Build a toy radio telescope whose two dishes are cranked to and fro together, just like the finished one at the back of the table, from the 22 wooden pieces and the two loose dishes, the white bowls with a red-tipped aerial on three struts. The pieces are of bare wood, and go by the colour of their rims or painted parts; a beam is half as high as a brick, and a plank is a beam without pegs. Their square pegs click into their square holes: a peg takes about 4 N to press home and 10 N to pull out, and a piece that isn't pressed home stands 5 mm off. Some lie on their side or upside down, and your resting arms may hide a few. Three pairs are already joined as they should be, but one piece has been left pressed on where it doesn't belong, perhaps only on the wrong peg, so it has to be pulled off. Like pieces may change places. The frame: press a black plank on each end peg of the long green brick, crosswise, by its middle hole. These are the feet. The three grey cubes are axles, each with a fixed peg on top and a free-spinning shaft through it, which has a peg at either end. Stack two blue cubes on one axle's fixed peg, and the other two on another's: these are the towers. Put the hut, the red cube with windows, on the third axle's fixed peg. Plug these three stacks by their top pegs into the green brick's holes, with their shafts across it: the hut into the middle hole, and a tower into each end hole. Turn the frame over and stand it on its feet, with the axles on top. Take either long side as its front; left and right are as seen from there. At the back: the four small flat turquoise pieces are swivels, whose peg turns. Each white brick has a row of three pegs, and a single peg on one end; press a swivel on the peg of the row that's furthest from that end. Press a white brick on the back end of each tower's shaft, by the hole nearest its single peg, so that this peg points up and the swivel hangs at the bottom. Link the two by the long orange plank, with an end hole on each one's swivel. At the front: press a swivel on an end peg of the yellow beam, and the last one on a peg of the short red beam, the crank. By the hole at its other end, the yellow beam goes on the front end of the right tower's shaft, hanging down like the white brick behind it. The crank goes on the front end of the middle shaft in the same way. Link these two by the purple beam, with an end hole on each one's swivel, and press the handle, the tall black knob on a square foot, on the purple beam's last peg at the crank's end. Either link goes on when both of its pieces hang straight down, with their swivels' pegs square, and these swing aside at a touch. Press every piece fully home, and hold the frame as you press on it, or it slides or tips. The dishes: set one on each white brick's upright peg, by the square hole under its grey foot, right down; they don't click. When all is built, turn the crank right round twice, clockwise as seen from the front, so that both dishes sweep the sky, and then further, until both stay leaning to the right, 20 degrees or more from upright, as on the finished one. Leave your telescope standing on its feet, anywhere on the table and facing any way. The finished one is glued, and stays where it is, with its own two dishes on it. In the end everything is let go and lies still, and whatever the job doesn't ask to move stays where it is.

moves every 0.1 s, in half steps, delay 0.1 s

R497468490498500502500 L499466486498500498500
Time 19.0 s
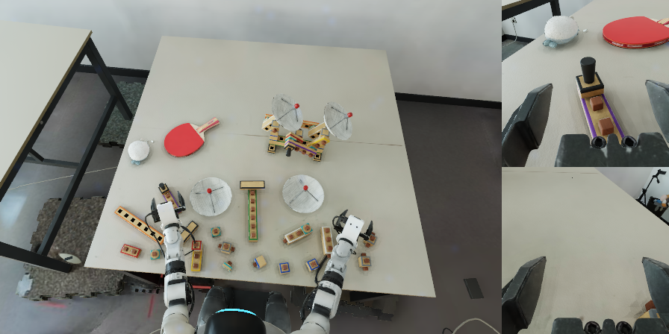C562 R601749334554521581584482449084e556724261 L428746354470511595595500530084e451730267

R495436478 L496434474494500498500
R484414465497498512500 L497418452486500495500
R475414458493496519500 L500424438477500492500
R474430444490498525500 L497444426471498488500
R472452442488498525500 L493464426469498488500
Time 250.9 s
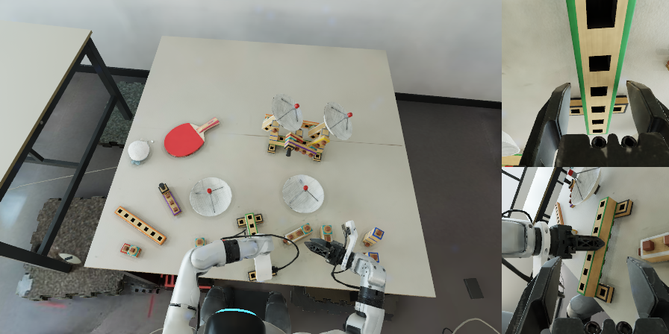C562 R551725306419530550550579535057e576708246 L511754311491596526402497478051e473696287

R577486481501520462500 L503466492
R577488481501520462500 L503464492e500466502
R577492481503520462500 L503468492e500464500
R581494482503522460500 L501476492
R583494484505522458500 L497492492
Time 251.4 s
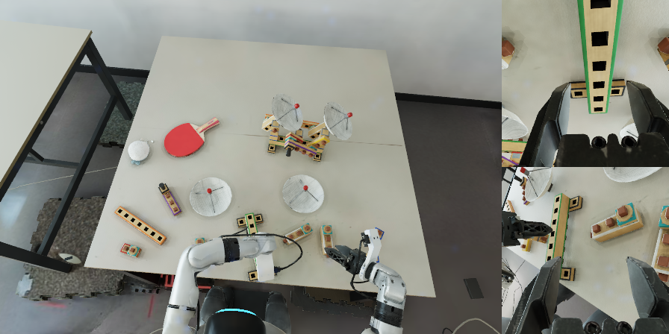C562 R568724300439552560576561524057e579700237 L512745310492596526402497479051e472690287

R585498484505522458500 L498498498
R585502484505522456500
R587502486505522456500
R589508484503522456500 Le504484498
R589512482503522456500 Le504482498
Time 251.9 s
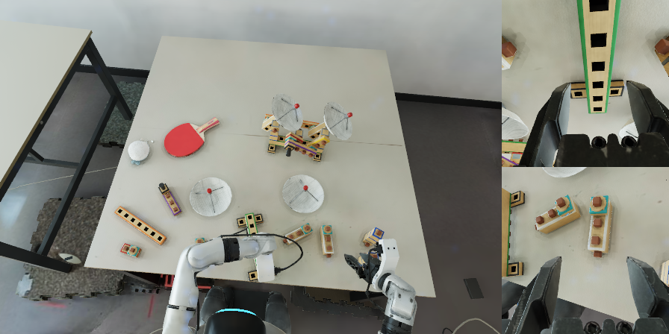C562 R584726296467566567593535511057e579697230 L512744309492596526402497479051e472689287

R561508488502514470500
R553508490502512474500 L498506498
R551514490502512474500
R555518488500514474500
R543514491501512478500
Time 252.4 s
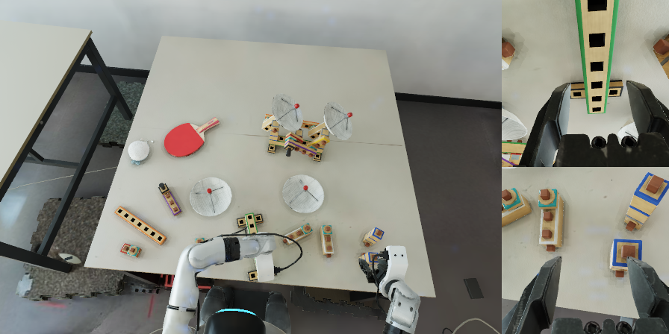C562 R596730293489570570599514501057e579698226 L511745309491596525402497478051e473687287

R534516496501508484500
R524520496499506490500
R520520501499504492500
R518520499498504494500 Le504488498
R516520497498504494500 Le504486498
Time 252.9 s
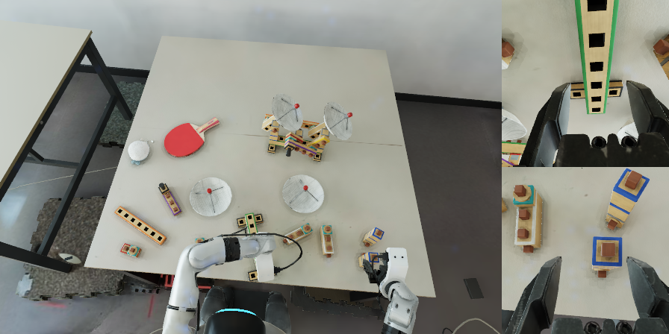C562 R600733293497570571600506498057e578701226 L511745309491596525402497478051e473687287

R516520497498506494500
R516520497498504494500
R516514497498504494500
R514510495
R510506495
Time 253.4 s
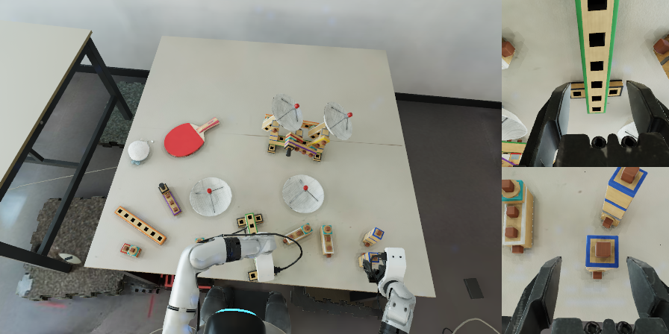C562 R601736294500571571600504497057e578702227 L511745309491596525402497478051e473685287

R510502495
R508502495
R508502495
R508502495
R506502496
